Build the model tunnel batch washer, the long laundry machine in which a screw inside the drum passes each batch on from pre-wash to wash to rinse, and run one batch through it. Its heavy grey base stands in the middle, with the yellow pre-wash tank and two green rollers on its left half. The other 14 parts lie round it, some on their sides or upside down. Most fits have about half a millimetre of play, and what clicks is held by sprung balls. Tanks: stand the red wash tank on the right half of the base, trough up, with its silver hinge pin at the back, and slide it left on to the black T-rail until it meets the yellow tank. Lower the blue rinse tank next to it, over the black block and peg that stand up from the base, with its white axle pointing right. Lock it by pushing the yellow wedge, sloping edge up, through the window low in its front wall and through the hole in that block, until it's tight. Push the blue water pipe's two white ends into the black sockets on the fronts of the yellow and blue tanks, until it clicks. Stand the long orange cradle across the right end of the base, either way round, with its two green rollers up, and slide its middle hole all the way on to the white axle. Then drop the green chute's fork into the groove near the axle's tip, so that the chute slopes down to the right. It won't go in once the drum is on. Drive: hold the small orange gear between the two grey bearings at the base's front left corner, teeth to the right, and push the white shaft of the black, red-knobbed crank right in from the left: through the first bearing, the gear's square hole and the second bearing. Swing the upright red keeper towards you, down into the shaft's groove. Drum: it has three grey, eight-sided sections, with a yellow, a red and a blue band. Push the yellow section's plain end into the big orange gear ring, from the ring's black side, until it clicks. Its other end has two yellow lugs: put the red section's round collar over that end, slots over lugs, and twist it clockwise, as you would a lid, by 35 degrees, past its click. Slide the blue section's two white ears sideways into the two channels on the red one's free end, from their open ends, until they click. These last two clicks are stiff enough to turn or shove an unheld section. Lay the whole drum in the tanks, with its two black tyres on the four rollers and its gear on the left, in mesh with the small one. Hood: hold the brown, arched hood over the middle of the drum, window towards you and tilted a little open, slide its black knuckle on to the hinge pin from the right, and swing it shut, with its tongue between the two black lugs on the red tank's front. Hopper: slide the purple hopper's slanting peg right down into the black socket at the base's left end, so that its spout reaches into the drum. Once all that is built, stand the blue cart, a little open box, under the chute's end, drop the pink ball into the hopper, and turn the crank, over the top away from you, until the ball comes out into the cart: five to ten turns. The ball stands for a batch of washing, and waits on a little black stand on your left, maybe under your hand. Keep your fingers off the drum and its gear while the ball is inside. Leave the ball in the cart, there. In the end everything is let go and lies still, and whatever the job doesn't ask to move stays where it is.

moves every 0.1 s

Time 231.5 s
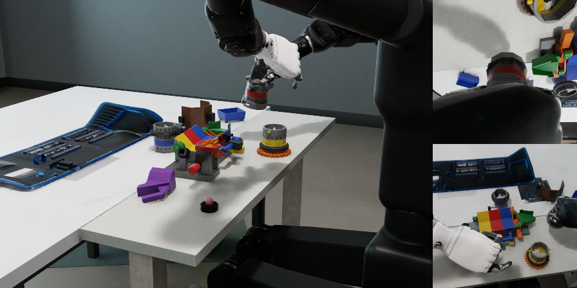C517 R530576618454584528450501414055e622540650 L533563559486573567599504516078e501494480

R517484465502464496490e495446512
R515485465501464494490
R511492465498467491490
R508500463498470488490
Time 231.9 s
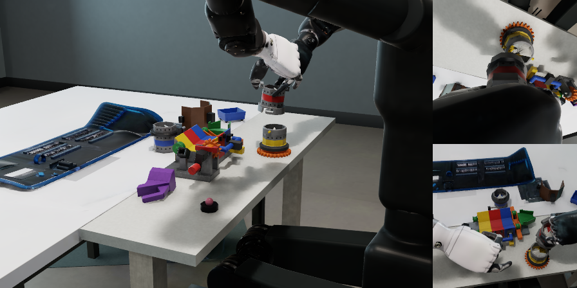C517 R539576601458591500498499400055e616522652 L533563559486573567599504516078e501494480

R500510477500482492490
R494518488501492496490
R496514496501497499490e485497495
R500507498e492494497
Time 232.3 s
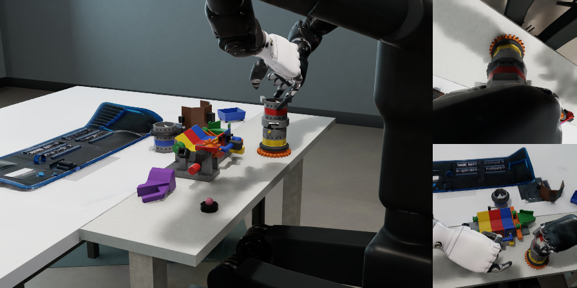C517 R540583597465594496510499400055e606517650 L533563559486573567599504516078e501494480

R498497499
R495493499
R497496499
R499498500
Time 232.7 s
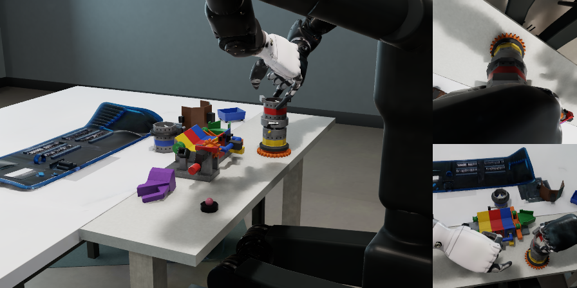C517 R539582597464593496510500401055e606516649 L533563559486573567599504516078e501494480

hold
hold
hold
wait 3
R501501499499501499490
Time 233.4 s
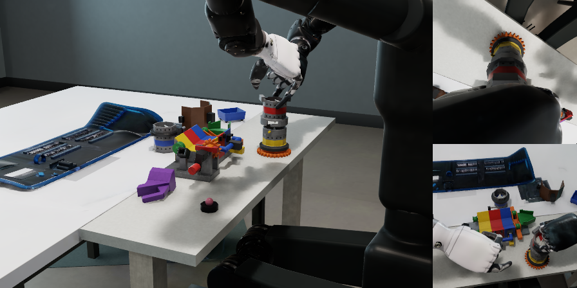C517 R539582596464593495510499401055e605516649 L533563559486573567599504516078e501494480

R503502498499501498490
R503505499
R502507499e492489497
R501506500e490485496
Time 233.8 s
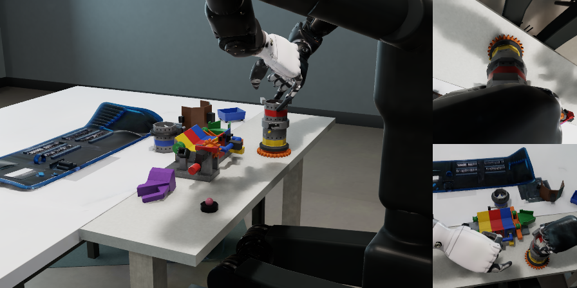C517 R539584596465594495509498400055e605515649 L533563559486573567599504516078e501494480

R500503501
R498501501
R499503500501500500490
R499505501e490490495
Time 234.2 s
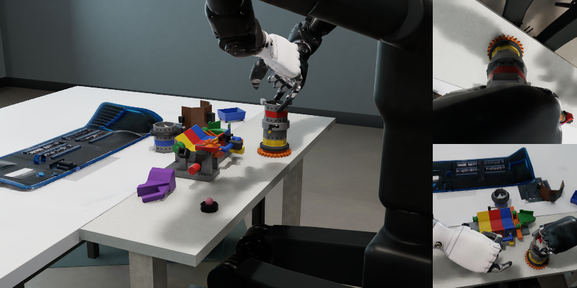C517 R539584596465594495510498400055e603513648 L533563559486573567599504516078e501494480

R499507500e488489494
R499503500
hold
hold
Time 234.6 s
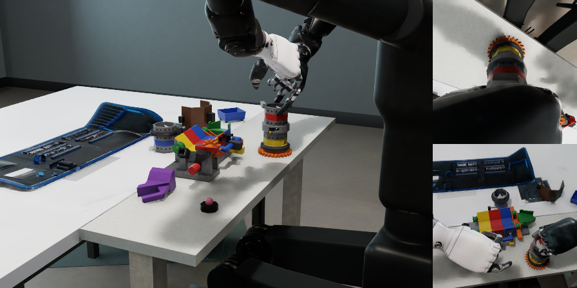C517 R539586596466594496510499400055e600510647 L533563559486573567599504516078e501494480

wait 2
R500503500
R500505500
R501507500
R501507501500501500490
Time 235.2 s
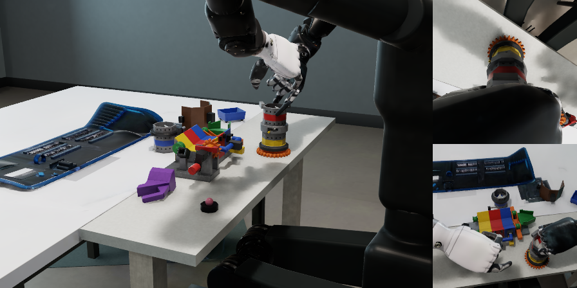C517 R539586596465593496509499400055e600510647 L533563559486573567599504516078e501494480

R502505500e496497498
R502503501e496495498
R503503500
R502502500
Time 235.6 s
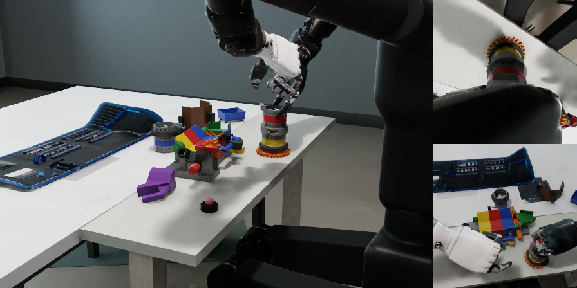C517 R539587596464593496508499400055e599510646 L533563559486573567599504516078e501495480

R502502500
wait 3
L508511508504503507495
L517522516508505514495
L530535522512503513500
L536542524516500511500e488568530
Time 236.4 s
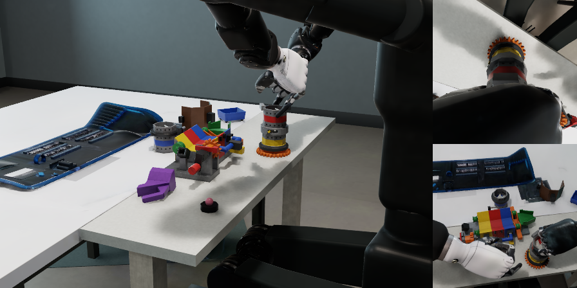C517 R539587596464593496509499400055e599509646 L537570567472556578596524517078e499504488

L539548523518492504500e492599524
L538552523520484498500
L535553520519477492500
L532551519517473488500e539629510
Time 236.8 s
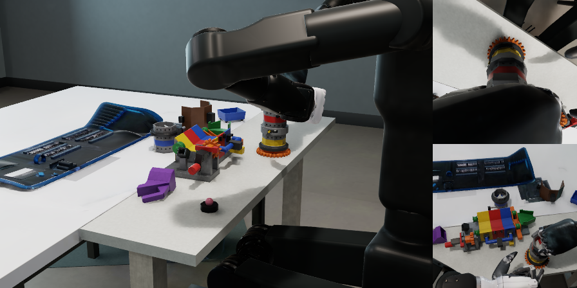C517 R539587596464593496509499400055e599509646 L546585578449528582586519547078e502542497

L526546519515470489500e555620507
L522544519513468490500
L516540521510469494500
L508536524507470499500
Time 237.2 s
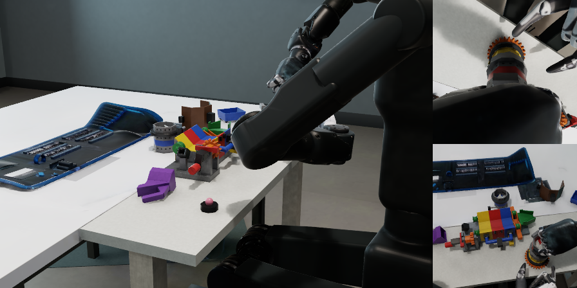C517 R539587596464593496509499400055e599509646 L549597586423518561562502578078e520576501

L496524523503482500500
L486514520500493499500
L485504511e502501500
L492500505e501502498
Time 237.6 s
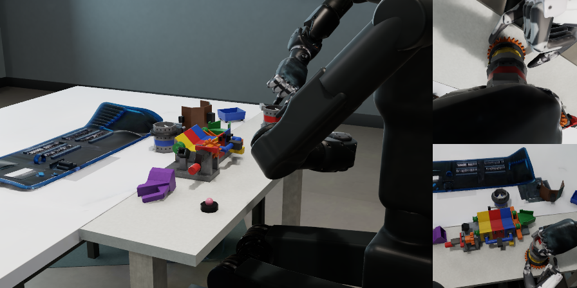C517 R539587596464593496509499400055e599509646 L545603594413516548548500588078e530583506

hold
hold
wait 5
L495501502
L491502503
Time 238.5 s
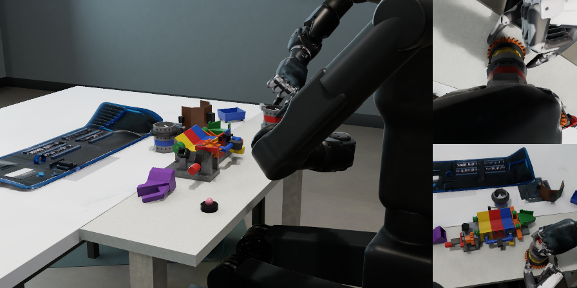C517 R539587596464593496509499400055e599509646 L544604594414516548548500587078e530584506

L488502504
L489501503
L492500502
L492499503
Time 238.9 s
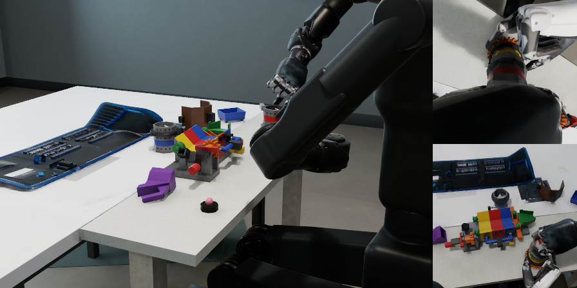C517 R539587596464593496509499400055e599509646 L542605595413516548548501588078e529583506

L492500504
L491499504
L493499503
L495499502
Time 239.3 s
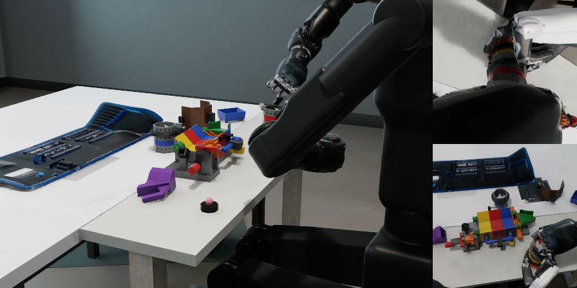C517 R539587596464593496509499400055e599509646 L539605596413516548548501588078e529582506

L497499501
L498499501501500500460
L498499501501500500460
L499498501500500500460
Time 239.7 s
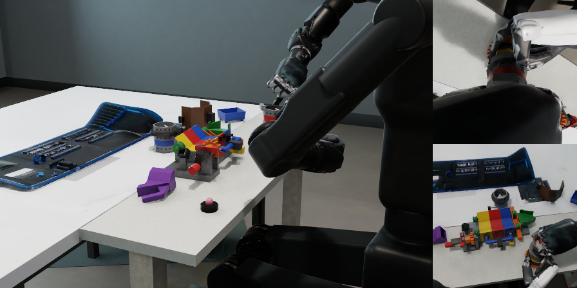C517 R539587597464593496508499400055e599509646 L539606597413516547548501588055e529582506

L499498500500500500460
L499499500500500500460
hold
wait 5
R500501501500504500490
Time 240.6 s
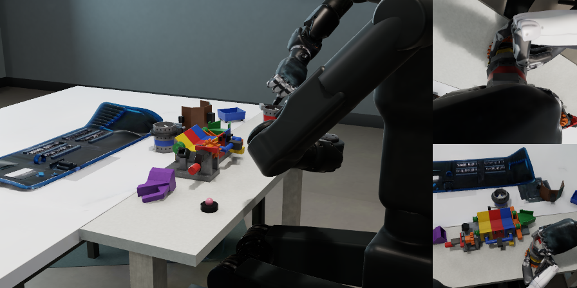C517 R539587597464593497508499400055e599509646 L538606597413516548548501588055e528582506

R501503501500509500490
R502502500500514500490
R503502500499518499490
R503502500499521499490
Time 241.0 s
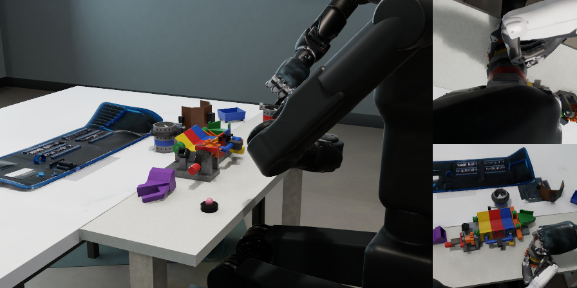C517 R538587596464593503491499400055e601510647 L538606597413516547548501588055e528582506

R503502500500522500490
R503502499499521499490
R503502497499521499490
R503501497499520499490
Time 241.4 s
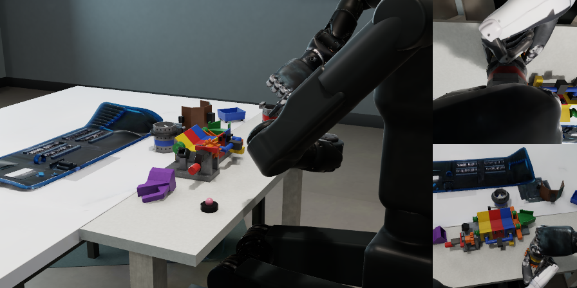C517 R538587596467593514457499410055e602516648 L538606597413516547548501588055e528582506

R503501496499519500490e504530501
R502501497499518500490e504535500
R502503497497519500490
R500502497498511500490 L498500500
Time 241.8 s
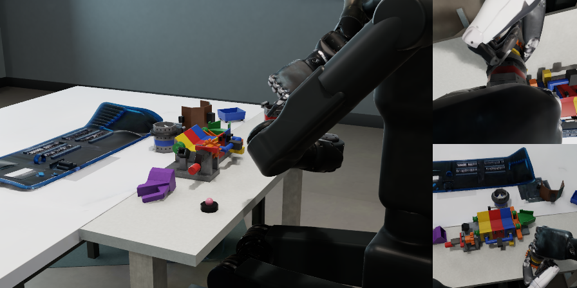C517 R539587596471593522437499422056e602525648 L539606597414516549549501587055e528582506

R499502497498504500490 L497499500
R499501498e502507500 L498500500
L498499500
L498500500
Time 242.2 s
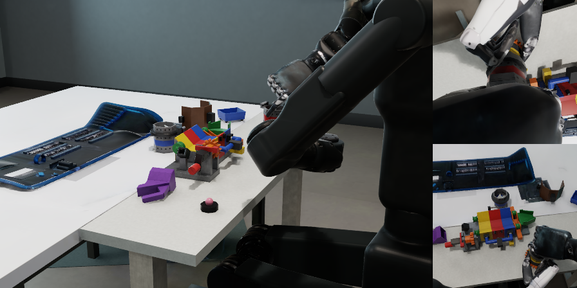C517 R539587596471593522436498423056e602526647 L539606597414516548549501587055e528582506

hold
hold
R500501500500500499529 L499500500501499500533
R500501500500500499529 L499499500501499500533
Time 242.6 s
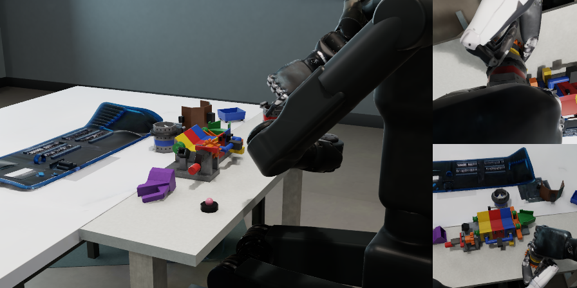C517 R539588595472594522435498424064e602527647 L538605597413516547547501588066e528582506

R501501500500500500520 L500500500500500500522
R500499501501500501506 L505501500500502500505
R499499502 L504501500
R499498501 L503501500
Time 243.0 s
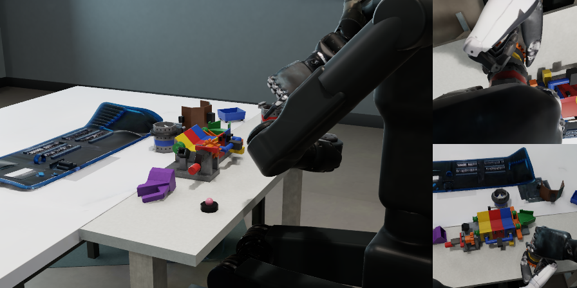C517 R539588595472594521435498424075e602527647 L537605597413515546547501588077e528582506

L503501500
L502500500
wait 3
L519497491
L537494482499501500500
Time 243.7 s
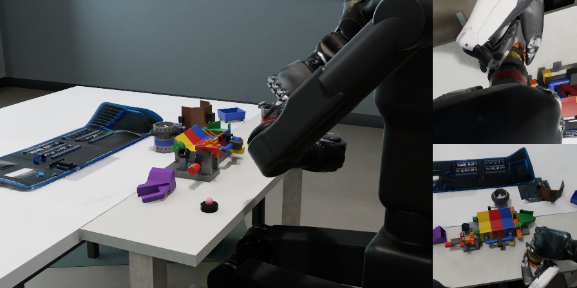C517 R539588595472594522435498424075e602527647 L541603595413514547548501588077e528582505

L534491467499501494500
L520488455500500490500
L487482448498501491495
L464480446495502493495e463476440
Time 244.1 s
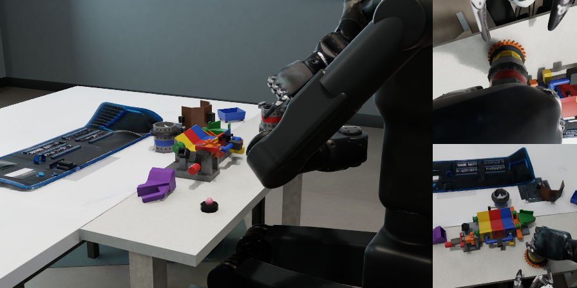C517 R539588595472594522435498424075e602527647 L548597579418526551551495586077e525581495

L444476455491503498500e451456443
L436475465488503501500
L431471478486504506500
L429468486485504507500
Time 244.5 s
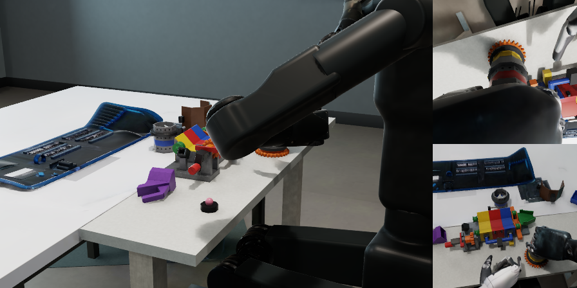C517 R539588595472594522435498424075e602527647 L527592566423539550558509581077e508560478

L426467496486502505500
L424468502487500503500
L423471512490496498500
L426474518492493493500
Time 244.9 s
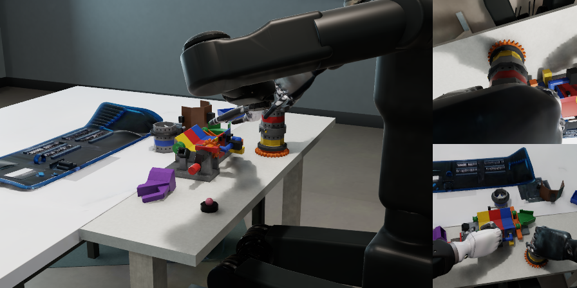C517 R539588595472594522435498424075e602527647 L501585567426554542559521578077e498535475

L432479529497491488500
L439484536500489485500
L451496546502488484500
L461504554504489484500
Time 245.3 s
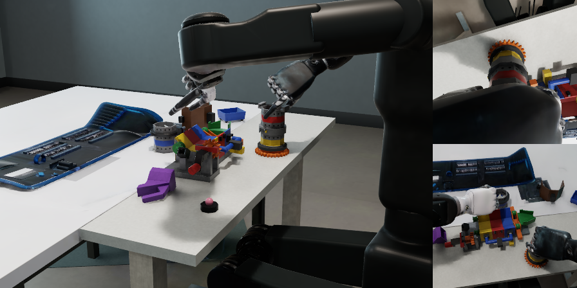C517 R539588595472594522435498424075e602527647 L478582581435570530549508587077e497530487

L479515557504491488500
L492521558503492492500
L500528544500497495500e514516552
L499531529499500497500e514513541
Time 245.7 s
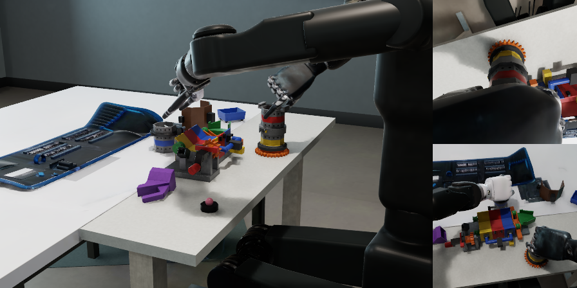C517 R539588595472594522435498424075e602527647 L473590600440575528543501590077e501537507

L497519512
L497506504
hold
hold
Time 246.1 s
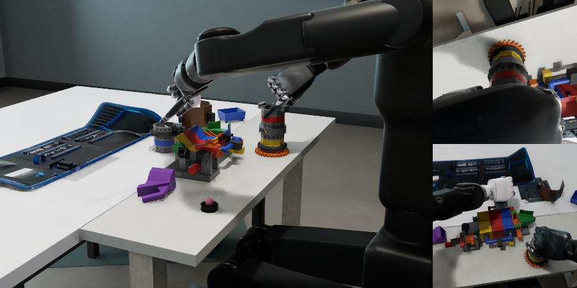C517 R539588595472594522435498424075e602527647 L471593601439575527542501591077e503538511

hold
hold
L498505501
L495508502
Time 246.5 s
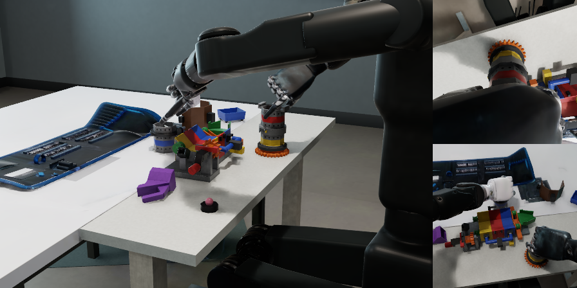C517 R539588595472594522435498424075e602527647 L471593602439575527542500591077e503539512

L494510502
L496511501
L498509500
L499508500
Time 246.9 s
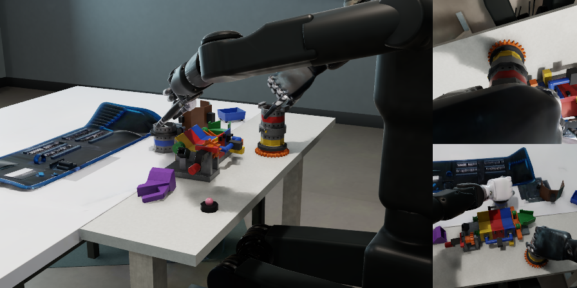C517 R539588595472594522435498424075e602527647 L469595603439575527541500591077e504540514

L498508501
L497509501e504500510
L498508501e503499509
L498503501
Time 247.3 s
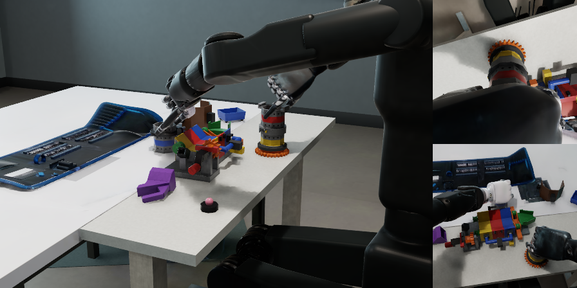C517 R539588595472594522435498424075e602527647 L468600602440576526542502591077e506541517

L499498502
L500497501500501500460
L500498501500501500460
L500500500499500500460
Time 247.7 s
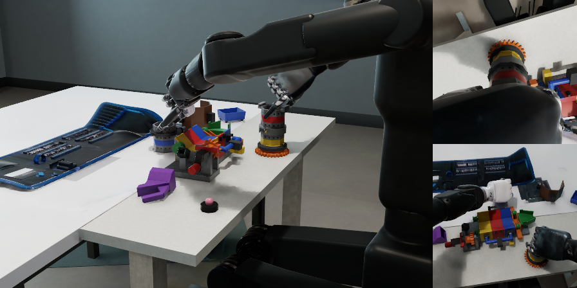C517 R539588595472594522435498424075e602527647 L468599603440575527542501591056e506541517

L500500500499500500460
L501500500500500500460
L500500500500500500460
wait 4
R505485497 L499484500
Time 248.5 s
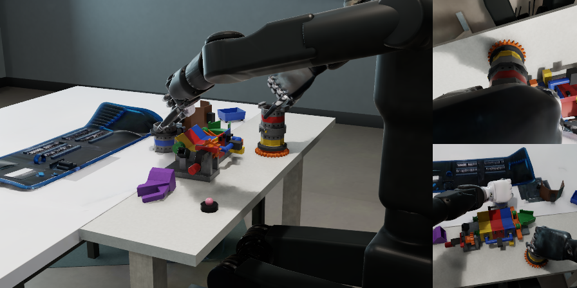C517 R540588595473594522435499424075e603526648 L468599603440576526542502591056e505540517

R510469494500500499500 L499469501
R512462501490503496500 L500456501502502501490
R511465509480506493500e543489515 L501451499503503502490
R507480521475513491495e552505515 L507453495503507502490
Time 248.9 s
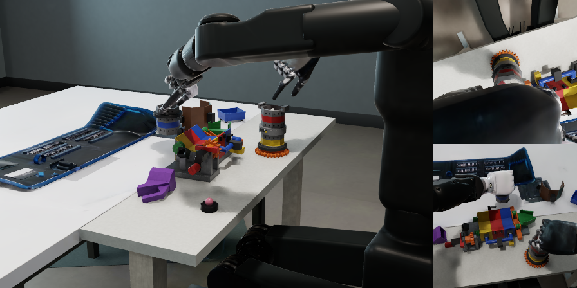C517 R544575593482598504432490428075e610521651 L471585603441575530546501589056e502531513

R506498526471519489495 L513453495503510502490
R506510525469521488500 L521459492503513503490e491464479
R505511523469521490500 L530463491503516503490e493464479
R505512521469522492500 L535469488502518503490
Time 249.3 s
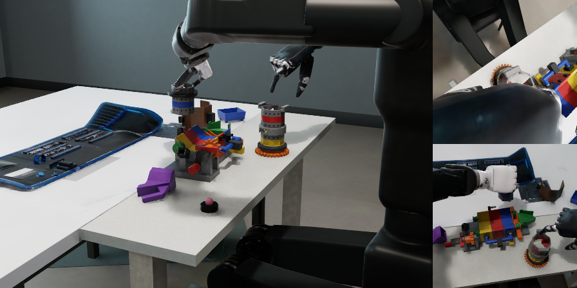C517 R545575600491594468415476452075e623525653 L480573601446574541560499580056e499520506

R505514519469523492500 L536472488502518502490
R505515516469523493500 L538476487501517502490
R505515514469523494500e529529495 L540479487501517502490
R505516512469523494500e527531493 L543481488501518502490e501474491
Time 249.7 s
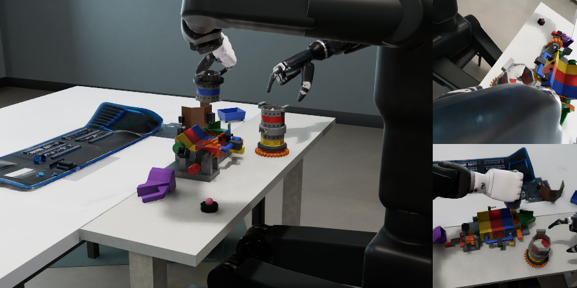C517 R545578606480569431404471499075e635535652 L499564595459572556580499560056e498512499

R505519511468524494500 L543483488500517502490e503473495
R504519508469524494500 L543484490500517502490
R503519505469524495500 L544484491500518501490
R500519500470523495500 L544493491499517501490
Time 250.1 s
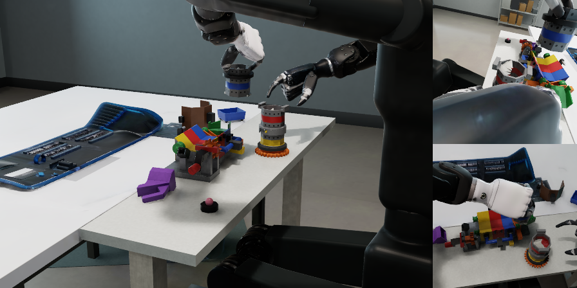C517 R545582610457536417410486541075e642546648 L517559591472572564592501539056e499504498

R497520497470522495500 L544499492498516500490
R491517483481512497500 L539508494497514499490e505490514
R485513471491504498500 L534514495496512499490e505493518
R488506477495500500500 L521519500497507500490
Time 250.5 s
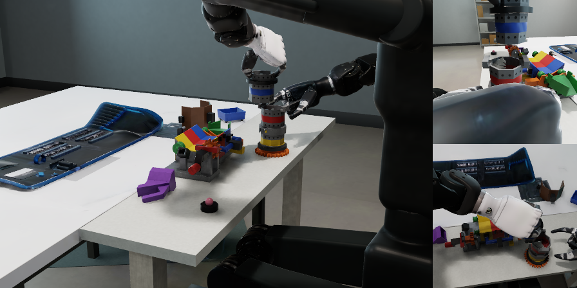C517 R542589605445520419417501556075e642556644 L530563588483575564597502523056e500502502

R494498488497499501500 L511520505499503500490
R499499498 L505514504
Re497496503 L502508501
Re497496503 L500502501
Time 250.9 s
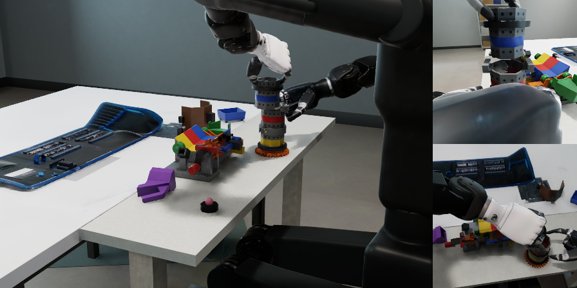C517 R541589603445519418417502556075e640558643 L532567589485576563598502521056e500504505

R499499501
R499498502
hold
hold
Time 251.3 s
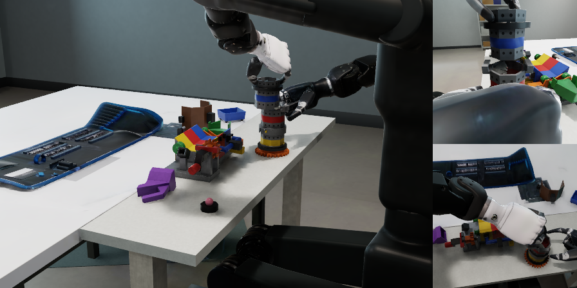C517 R541589603445519418417502556075e640557644 L532567589485576564598502521056e500504505

hold
hold
hold
R497501495
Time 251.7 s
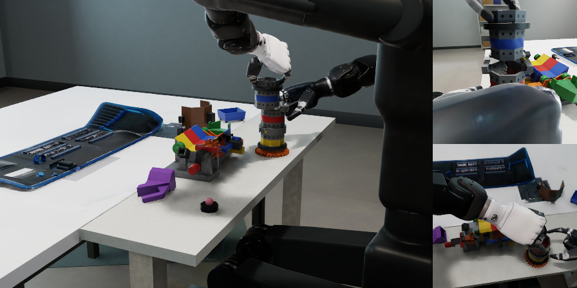C517 R541589603445519419417502556075e640557644 L532567589485575564598502521056e500504505

R494502492
R493502489
R494502489
R496501491e490497502
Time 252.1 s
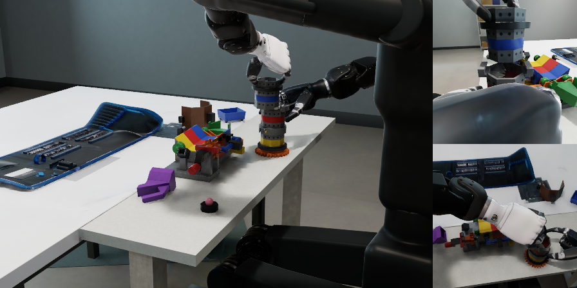C517 R539590601445519419418502557075e637558643 L532567589485575564598502521056e500504505

R496501492500499501500e490495503
R495499492
R494498493
R496500493
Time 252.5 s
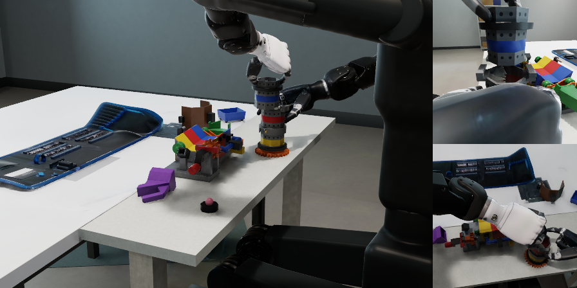C517 R537589599445518419417500556075e635557644 L532567589485575564598502521056e500504505

R498501495
R500502497
R500501498500499499460
R500501499500499499460e497497502
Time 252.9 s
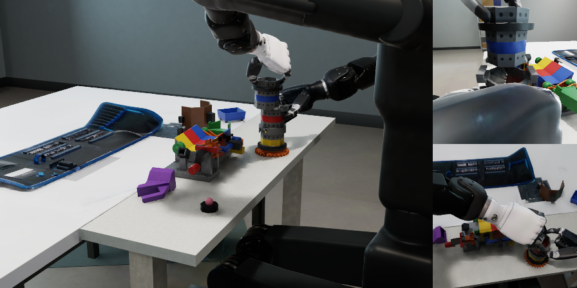C517 R537589598445518418417501556054e634558643 L532567589485575564598502521056e500504505

R500501499500500500460
R501502498500500500460
R500501499500500500460
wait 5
L500503501
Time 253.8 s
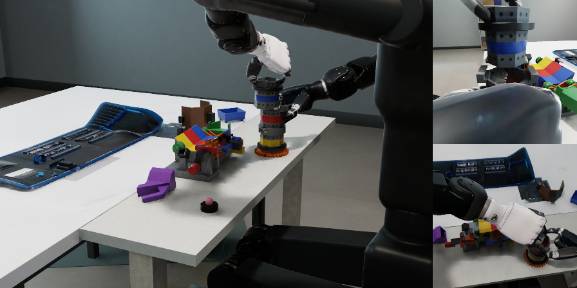C517 R537589598445518418417501556055e633557644 L532567589485575564598502521056e500504505

L500506502
L501507502
L501507501499501500490
L501505500
